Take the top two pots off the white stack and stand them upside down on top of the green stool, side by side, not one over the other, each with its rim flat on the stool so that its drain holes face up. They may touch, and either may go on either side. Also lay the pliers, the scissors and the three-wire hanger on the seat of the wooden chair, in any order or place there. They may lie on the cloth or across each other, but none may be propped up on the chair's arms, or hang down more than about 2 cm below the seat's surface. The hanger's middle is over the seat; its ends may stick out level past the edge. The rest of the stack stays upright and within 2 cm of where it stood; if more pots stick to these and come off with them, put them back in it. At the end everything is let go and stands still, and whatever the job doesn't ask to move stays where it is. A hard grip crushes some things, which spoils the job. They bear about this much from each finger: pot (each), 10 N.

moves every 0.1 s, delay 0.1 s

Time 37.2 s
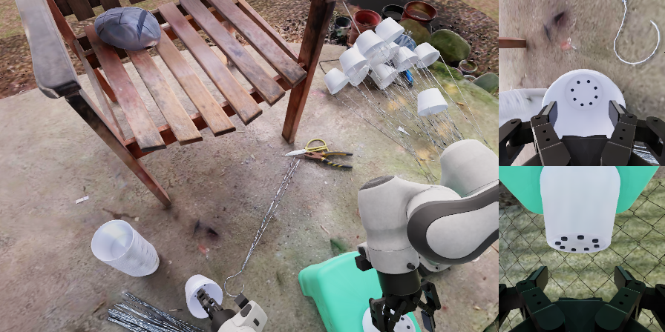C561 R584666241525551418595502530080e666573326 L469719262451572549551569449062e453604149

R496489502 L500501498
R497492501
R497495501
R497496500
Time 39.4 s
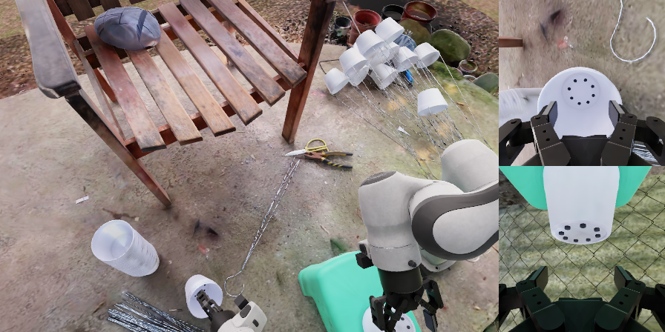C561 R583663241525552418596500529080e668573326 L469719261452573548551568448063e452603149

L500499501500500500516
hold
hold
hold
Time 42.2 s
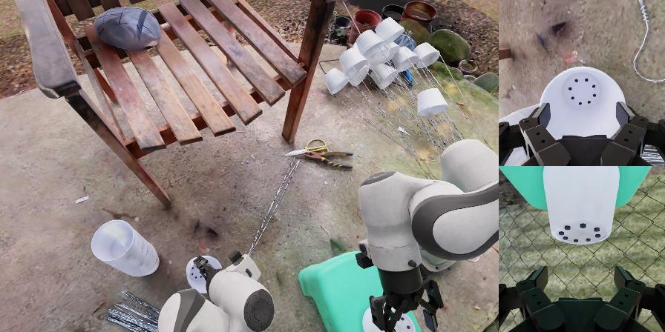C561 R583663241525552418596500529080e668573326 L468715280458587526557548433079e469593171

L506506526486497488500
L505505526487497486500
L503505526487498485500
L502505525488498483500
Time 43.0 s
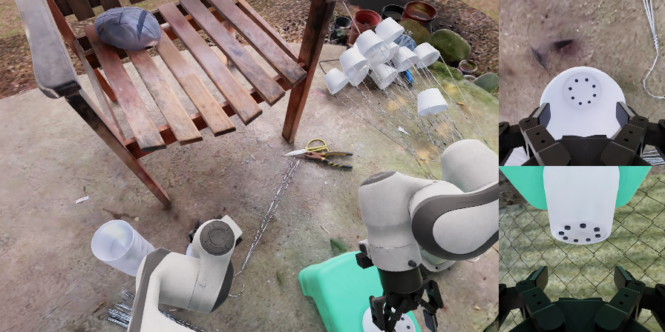C561 R583663241525552418596500529080e668573326 L464715294481598507568518429079e465579200

L499502512492499481500
L502497509494499484500
L504493506496499488500
L508489503498499492500
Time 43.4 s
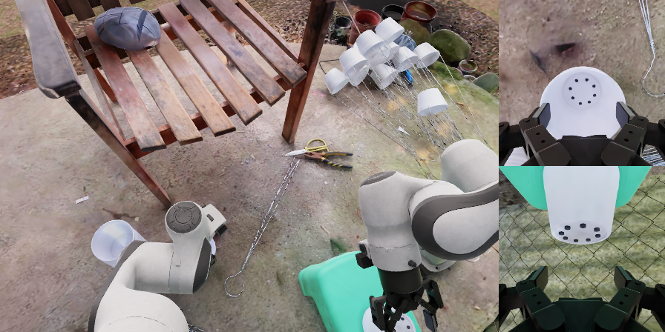C561 R583663241525552418596500529080e668573326 L461714297494600502570505429079e457575209

L509487500498499495500
L508487499498499497500
L504488500
L501491501
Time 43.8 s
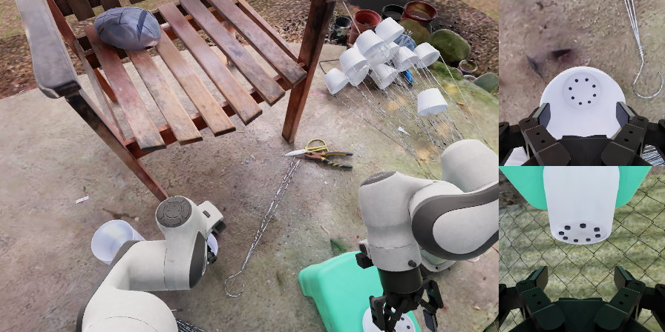C561 R583663241525552418596500529080e668573326 L463711297500600500570500429079e454574208

L500494501
L500496501e507503494
L500497500e506502496
L499497500
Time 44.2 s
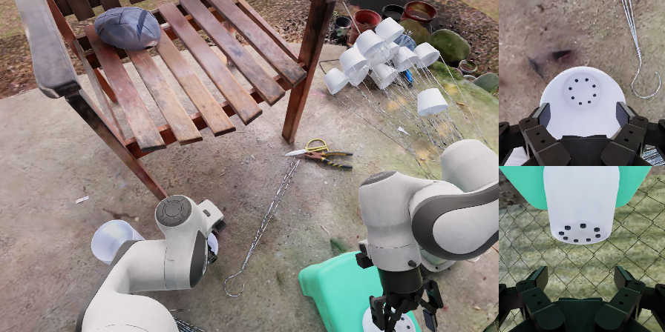C561 R583663241525552418596500529080e668573326 L464710297501600500570500429079e455574206

L499498501
L499499502
L499500502
hold
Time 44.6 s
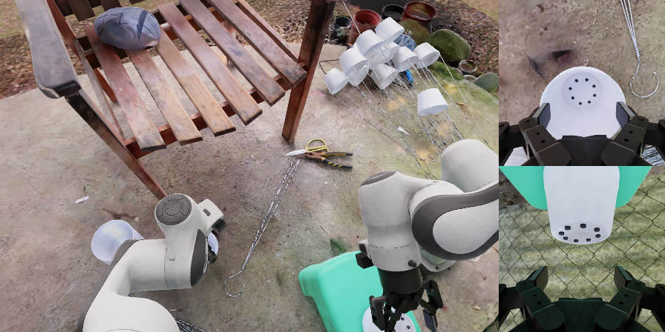C561 R583663241525552418596500529080e668573326 L464709297500600500571500429079e456574205

hold
hold
hold
hold
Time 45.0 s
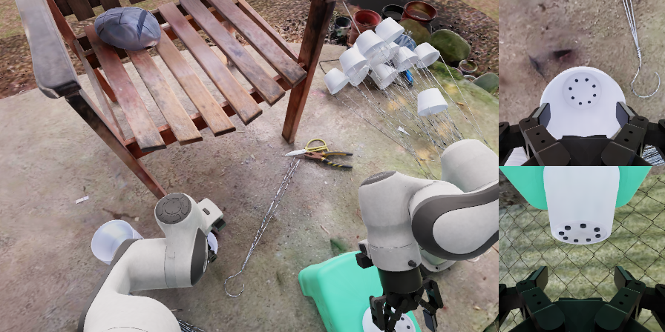C561 R583663241525552418596500529080e668573326 L463710297500600500571500429079e456575206

R499500501500500501505 L501499499
R497500502500500503505 L502498499499499498500
R493499506500500507505 L504496499499498496500
R490498508499499510500 L505494499498497494500
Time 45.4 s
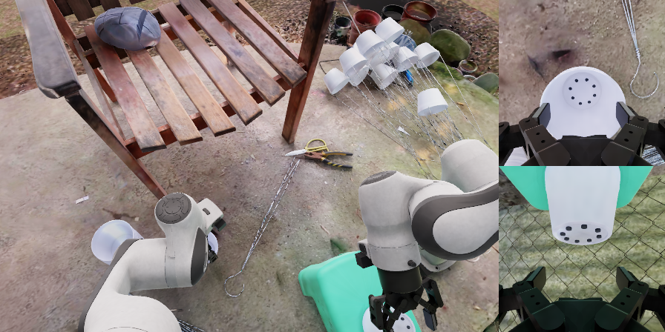C561 R582663241524552418596501529085e668573326 L464710297501600499572498430079e456575206

R486496513499499515500 L506491499497495492500
R483494517499499518500 L508488498496494490500
R479491522499499522500 L511486498496493487500
R477490525498499525500 L513484497495492486500
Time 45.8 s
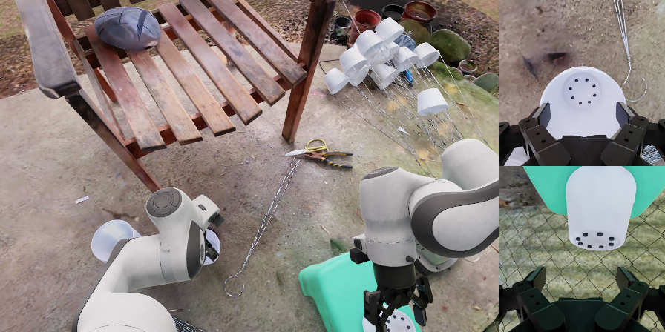C561 R577663244516555418595516529085e669574326 L466707297511599496576489436079e455574205

R475490528498499528500 L515482496495491485500
R475491530498499529500 L515481495494490484500
R476492531498499529500 L515479495494490483500
R477492531498499529500 L514477495494489483500
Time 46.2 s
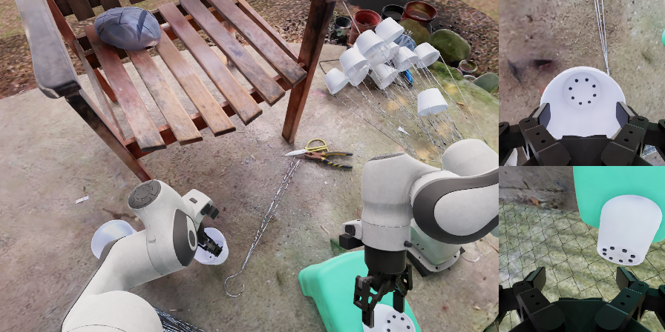C561 R568661250503557418588538529085e672574326 L470702297526596492579474444079e453573205

R477492530498499529500 L514475494494489484500
R477491528497499529500 L514474494494489484500
R476490527496499529500 L514473493494489484500
R476490527496500529500 L514472492493488484500
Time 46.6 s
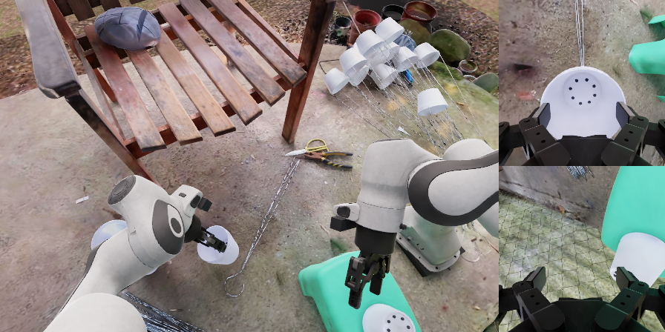C561 R558659259486555418570564531085e674575326 L476693296547588490577454457079e451573202

R476491527496500529500 L513471492493488484500
R476491527496500529500 L513470491492488484500
R475492527496500529500 L512469490492487485500
R474492527497500529500 L512468489491487486500
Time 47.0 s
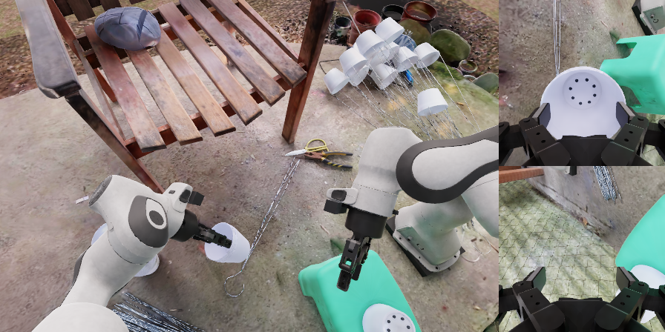C561 R550656266473548417551580530085e674575327 L481684296562578491572439465079e451574199

R472494527497500529500 L512467488491487487500
R471496526497500529500 L511466486491487487500
R469497526498500528500 L510465484491487488500
R468497526497499528500 L509464482491487488500
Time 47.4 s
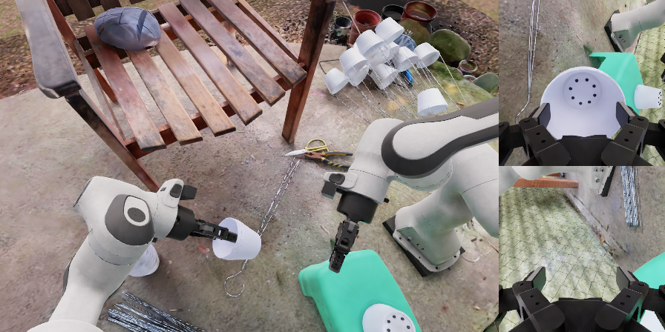C561 R543653274460537416525593528085e672575328 L486672295575566493563426476079e451575193

R466495525497499528500 L509463481491488489500
R464493525497499528500 L509462481491489490500
R470496519498500520500 L505474484493491494500
R469496519498500520500 L504474484493491494500
